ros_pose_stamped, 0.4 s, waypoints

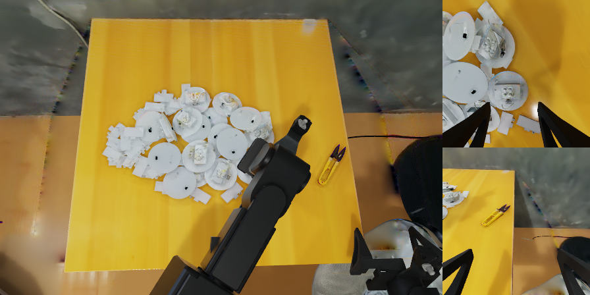R 443 -236 85, 93 -1 -36, 0 -100 3, 99. L 581 -24 66, 33 1 -94, -54 -82 -19, 55. Camera 362 98 759, 35 -5 -93, -3 -100 4
right_pose: {position: {x: 0.4426, y: -0.2358, z: 0.0853}, orientation: {x: 0.826, y: 0.006, z: 0.564, w: 0.012}}
right_gripper: {position: 0.0990}
left_pose: {position: {x: 0.5813, y: -0.0244, z: 0.0657}, orientation: {x: -0.941, y: 0.296, z: -0.157, w: 0.054}}
left_gripper: {position: 0.0548}

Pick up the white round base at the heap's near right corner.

right_pose: {position: {x: 0.4416, y: -0.2346, z: 0.0831}, orientation: {x: 0.826, y: 0.006, z: 0.564, w: 0.012}}
left_pose: {position: {x: 0.5941, y: -0.0152, z: 0.0411}, orientation: {x: -0.946, y: 0.284, z: -0.146, w: 0.057}}
left_gripper: {position: 0.0542}
